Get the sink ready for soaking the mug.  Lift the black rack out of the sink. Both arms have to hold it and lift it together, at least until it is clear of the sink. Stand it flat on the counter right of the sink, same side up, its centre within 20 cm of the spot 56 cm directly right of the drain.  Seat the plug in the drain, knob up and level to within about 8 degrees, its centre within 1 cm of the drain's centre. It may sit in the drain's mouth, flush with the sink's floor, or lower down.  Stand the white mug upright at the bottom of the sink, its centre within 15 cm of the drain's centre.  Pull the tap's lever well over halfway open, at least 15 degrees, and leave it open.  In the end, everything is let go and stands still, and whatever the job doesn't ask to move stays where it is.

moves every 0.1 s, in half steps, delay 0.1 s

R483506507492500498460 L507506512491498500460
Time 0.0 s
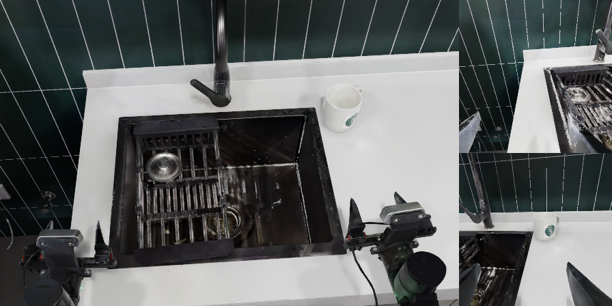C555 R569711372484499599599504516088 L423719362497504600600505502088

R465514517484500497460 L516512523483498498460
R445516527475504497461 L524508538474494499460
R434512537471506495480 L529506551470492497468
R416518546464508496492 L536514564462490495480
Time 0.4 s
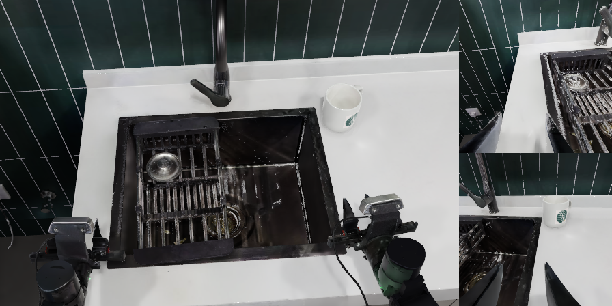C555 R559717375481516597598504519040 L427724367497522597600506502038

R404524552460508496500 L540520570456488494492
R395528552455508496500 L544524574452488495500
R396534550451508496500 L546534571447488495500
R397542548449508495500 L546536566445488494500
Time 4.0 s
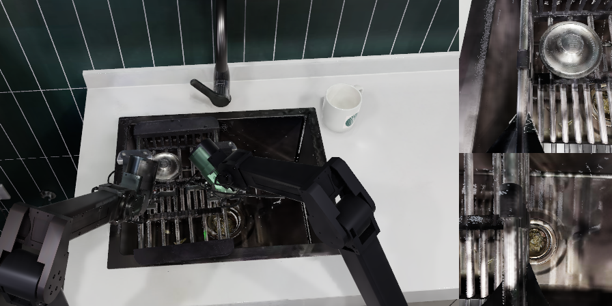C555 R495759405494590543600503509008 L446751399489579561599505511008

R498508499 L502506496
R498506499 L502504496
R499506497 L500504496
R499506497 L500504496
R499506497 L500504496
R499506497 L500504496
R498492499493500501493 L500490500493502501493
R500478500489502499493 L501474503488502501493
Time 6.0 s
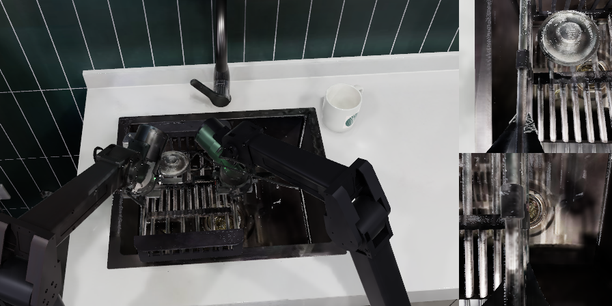C555 R503743394497597524600502506008 L453733391492590544600506505008

R601438480528514502493 L601442489527510500492
R600438481527514504493 L601440493527510500492
R603444485524514505493 L603448498524512501493
R604454486521514503493 L607458503520512501493
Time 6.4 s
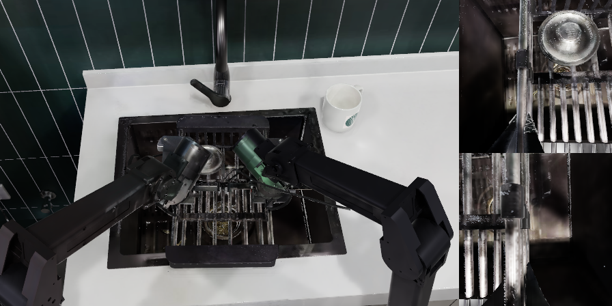C555 R522735387500594535600501498008 L473726387497583555600505497008

R607468489514514502493 L609472508513512502493
R605476493510514503493 L608478512508512502492
R590480497509512504493 L592484511505510503493
R576482499507510503493 L577486510505508503493
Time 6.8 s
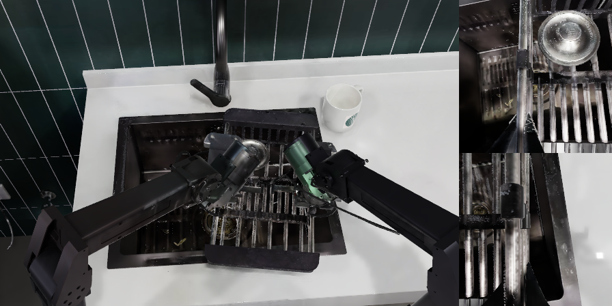C555 R545732382505592540599500488008 L496723387504581559599504487008

R557482505506506505493 L559486511505504503538
R548482510508502506493 L550488511505500503538
R542482514508498506493 L548480507505498504529
R539480516509496509493 L547476505502498505509
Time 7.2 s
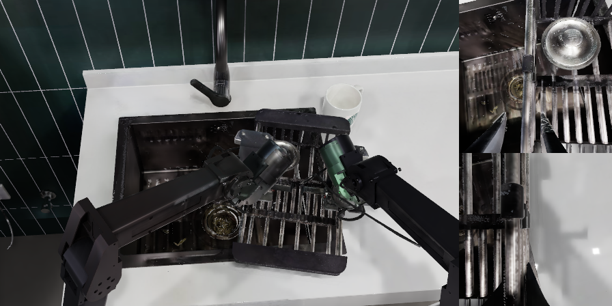C555 R559732381508592539598498482008 L509722389506579561599504484040

R537478520509496509493 L545448504
R537478520509496509493 L543428503
R554480521510496507493 L513430500
R569480522510496507493 L484446497
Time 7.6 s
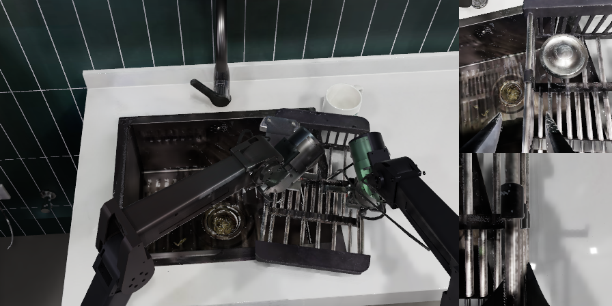C555 R570732381508592538598499482008 L521712390507579561599504484044

R586478524512496508493 L437470503502502505500
R593478524512494508493 L408484507506504501500
R594478525512492508493 L383488513509508495500
R593480527512490508493 L379488517512510493500
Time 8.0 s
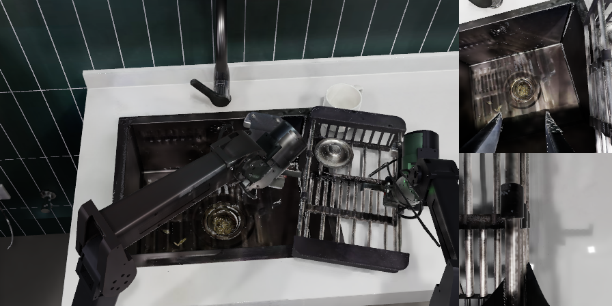C555 R590732381509592537598499479008 L508709389506579561598506483044

R594476532512490508493 L375498515512512493500
R595476532514490507493 L377500516512514493500
R595476532514490507493 L379500515512514494500
R594478530514490509493 L383498513512514494500
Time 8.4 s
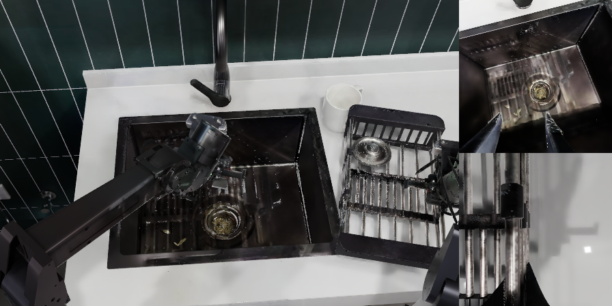C555 R612732383508593537598500479008 L483711391512576564598502479044

R594476530514490509493 L402500511511512496500
R593478527512490508493 L418498509510512498500
R581490530512490508493 L446496507507510499500
R569500533514490509493 L461496503505508498500
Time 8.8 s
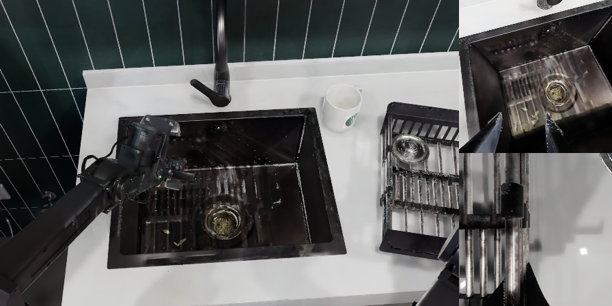C555 R634732385508593537598500480008 L464712393517573566597500475044

R539516539514492509493 L483494503504506500500
R519524543514492507493 L495492502504506500500
R502518538514492507493 L499490502
R495510529513494506493 L499492502
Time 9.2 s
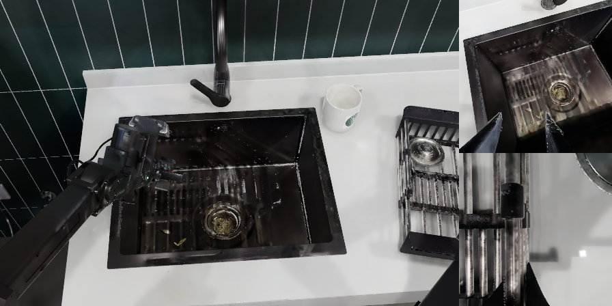C555 R644739388506592538598501482008 L461713393520572567596499472044

R488502516508496506493 L499492502
R488498512507498508493 L497492501
R489498510505498507493 L497494501
R486498511505498507493 L499496502
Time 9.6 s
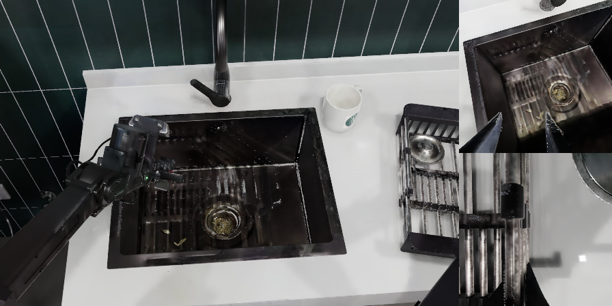C555 R644740390506591540599501483008 L461712393520571567596500471044

R486498511505498507493
R487498509505498507493
R487498509505498507493
R487498509505498507493
R488498507505498507493
R488498506504498506493
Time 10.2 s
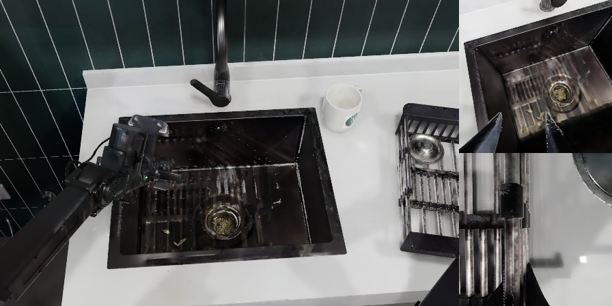C555 R644740390506591542599502483008 L460712393520571567596500471044

R491498505
R495498502
hold
hold
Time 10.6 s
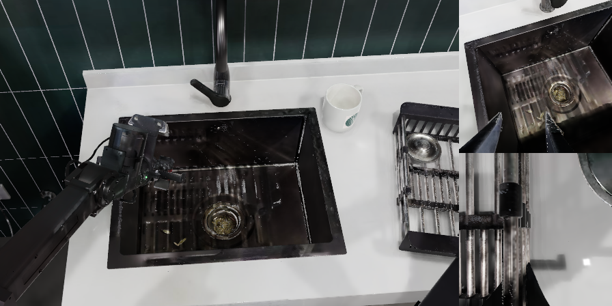C555 R643740391503590543599504484008 L460712393520571567596500471044

hold
hold
hold
hold
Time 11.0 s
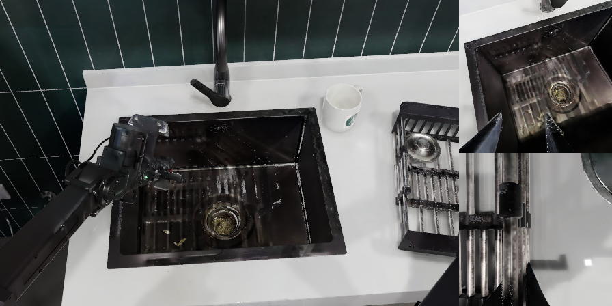C555 R643740391502590543599505484008 L460712393520571567596500471044

R504500497
R504500497498500499522
R504500497499500497522
R508500497498500495517
R514502494495502491500
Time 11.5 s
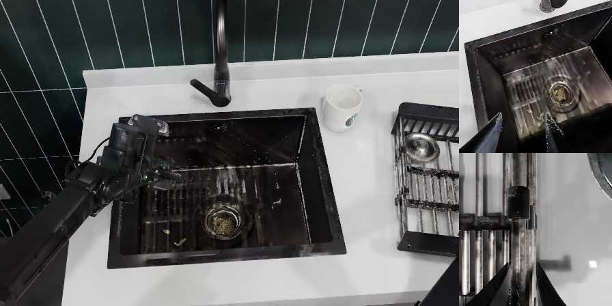C555 R641740392499590544598509485028 L460712393520571567596500471044

R514502494495502491500
R511502496498502495500
R505500498
R504482497
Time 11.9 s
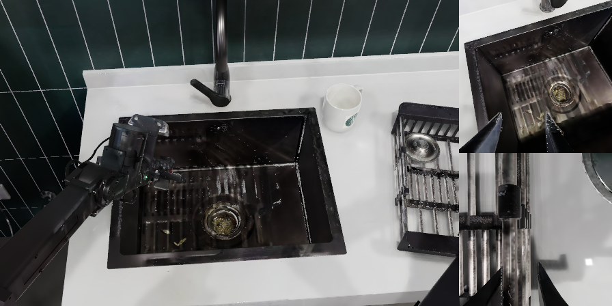C555 R642740391502590543599506484030 L460712393520571567596500471044

R504462497
R501432498
R498416499
R475418515491496500516
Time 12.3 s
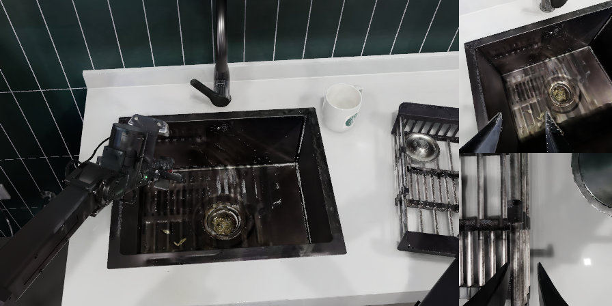C555 R643731392503590543598505483030 L460712393520571567596500471044

R452430530482494500516
R419470552471492501509
R406504561462494504500
R405524563461496503500
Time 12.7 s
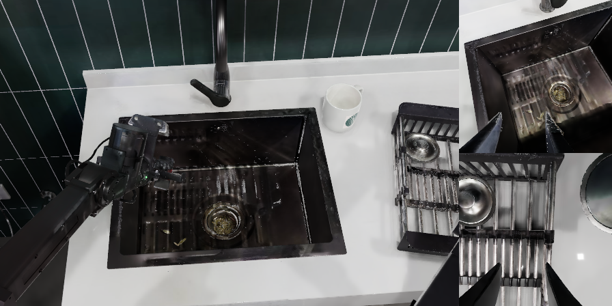C555 R634719401503594534599501489045 L460712393520571567596500471044

R413524560466498501500
R431530547478502500500
R445536536487504500500
R466528524494504499500
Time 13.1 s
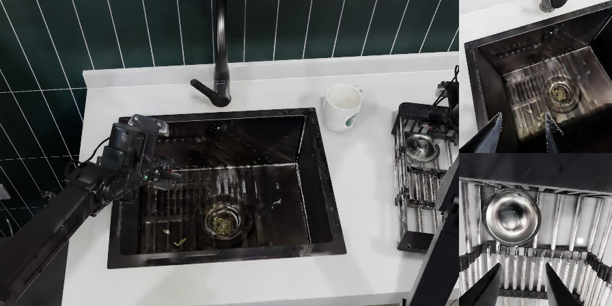C555 R617724413501598518600501493045 L460712393520571567596500471044

R477520520
R492510512
R498506504
R503504499
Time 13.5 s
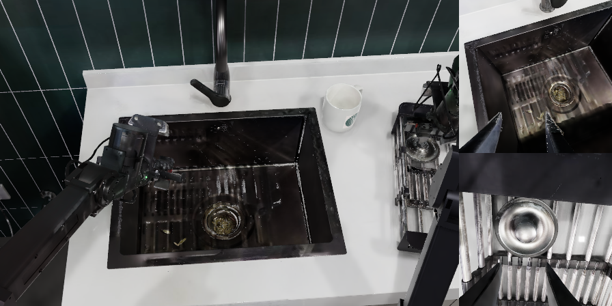C555 R613727416501599516600500492045 L460712393520571567596500471044

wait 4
R499516511
R498530523
R498538532
R495536533
